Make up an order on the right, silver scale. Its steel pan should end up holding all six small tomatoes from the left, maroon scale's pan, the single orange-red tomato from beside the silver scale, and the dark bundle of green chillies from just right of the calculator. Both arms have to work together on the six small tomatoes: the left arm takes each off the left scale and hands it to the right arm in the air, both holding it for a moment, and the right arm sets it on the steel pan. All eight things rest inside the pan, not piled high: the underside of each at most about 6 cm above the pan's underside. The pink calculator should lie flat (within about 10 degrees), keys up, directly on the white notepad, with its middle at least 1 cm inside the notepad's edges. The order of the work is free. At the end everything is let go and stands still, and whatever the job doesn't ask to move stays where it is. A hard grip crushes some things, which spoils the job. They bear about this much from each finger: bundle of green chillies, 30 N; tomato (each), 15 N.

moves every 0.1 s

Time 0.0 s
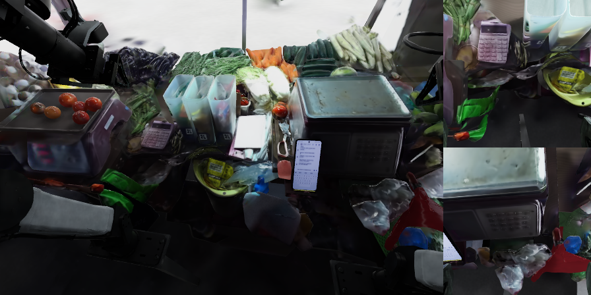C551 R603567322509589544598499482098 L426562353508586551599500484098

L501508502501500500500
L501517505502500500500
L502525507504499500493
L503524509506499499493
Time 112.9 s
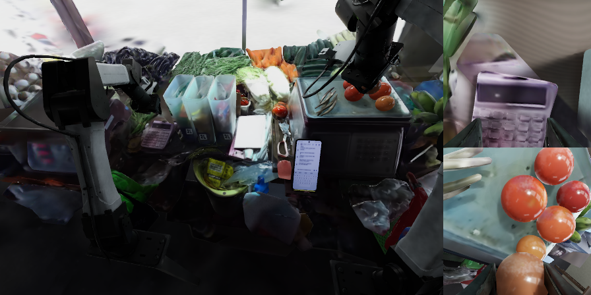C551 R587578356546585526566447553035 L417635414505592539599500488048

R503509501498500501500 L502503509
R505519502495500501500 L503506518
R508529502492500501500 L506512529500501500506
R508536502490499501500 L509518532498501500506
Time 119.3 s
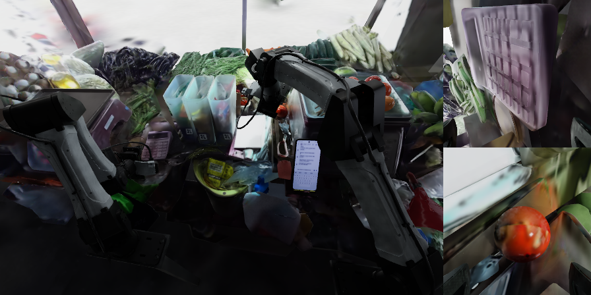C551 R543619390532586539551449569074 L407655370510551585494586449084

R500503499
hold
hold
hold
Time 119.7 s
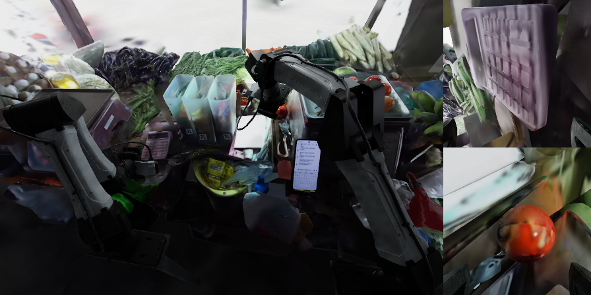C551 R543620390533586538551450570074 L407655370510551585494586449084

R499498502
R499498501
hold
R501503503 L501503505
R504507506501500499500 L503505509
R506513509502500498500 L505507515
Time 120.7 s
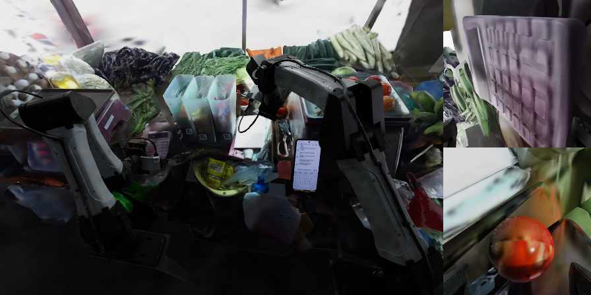C551 R545624393534584542550446567074 L410656376510550586493586450084

R511524512501501496500 L498514511
R509524511501501496500 L499513510
R508526509500501497500 L500513509
R508526506499501497500 L500513507
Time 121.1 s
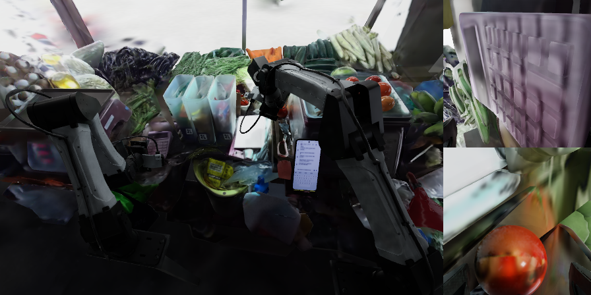C551 R546626396536582545550443565074 L409658380509549586494587451084

R508526505498501497500 L500513506
R507523503498501497495 L500513504
R506521501497500497495 L501512502
R506518500498500498500 L501512503
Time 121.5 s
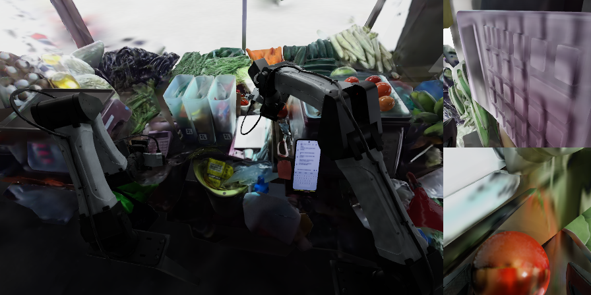C551 R547628397536581545549442565069 L409659382509549587494587451084

R505518500497501498500 L501511505
R506516500497501498500 L500509504
R505512501 L500506502
R505511499 L500503501
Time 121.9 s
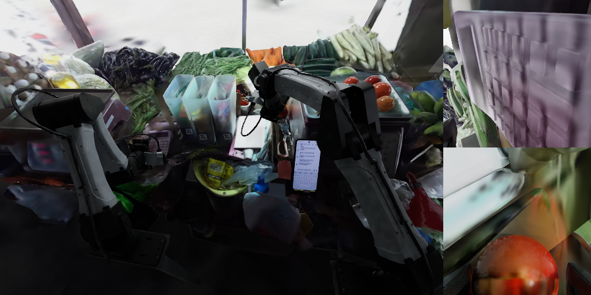C551 R548631398537582544549442566069 L410659383509550586494587450084

R503508499 L500499502
R501504499 L500494503
L499490504
L499489504
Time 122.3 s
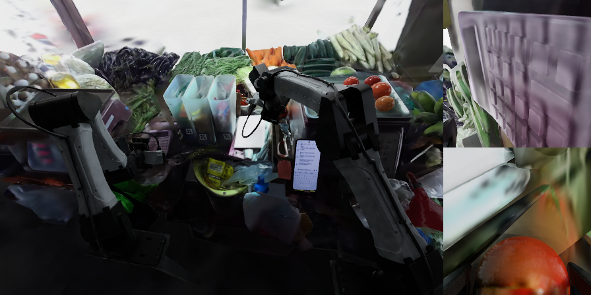C551 R548633397538582543548443566069 L410658384509551586495586449085

L500488503501500500500
L501488503
L501489503
L501489504
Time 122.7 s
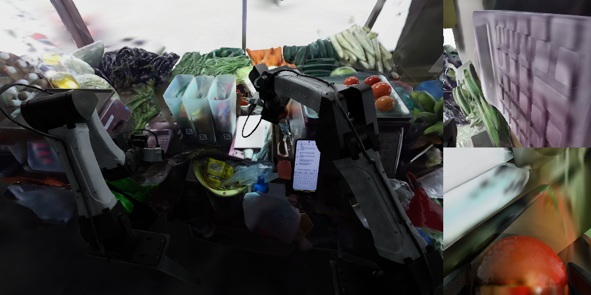C551 R548632397538582543548443566069 L410654385509550586494586450085

L501488505
L501489505
L501489506
L500492506
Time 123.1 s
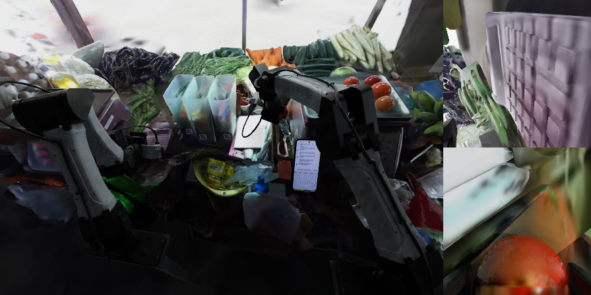C551 R548632397538582543548443566069 L410651385509550586494586450085

L500492506
L499494506
L499495506
L498496506
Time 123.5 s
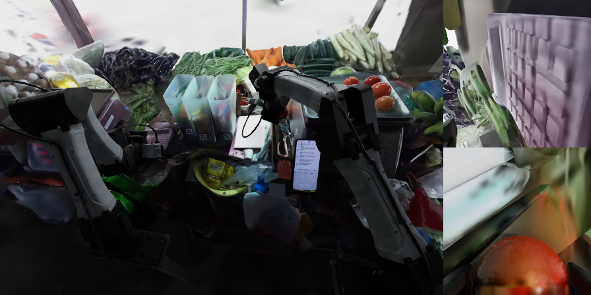C551 R548632397538582543548443566069 L411650385510551585495586449085

L498496506
L498495506
L498495506
L498495506
L499496504
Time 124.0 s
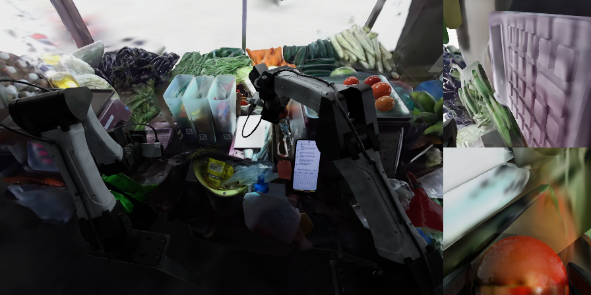C551 R548632397538582543548443566069 L410649387509551586495586449085

L500497502
L500498501
R500500500500500500495
R500500500501500500495
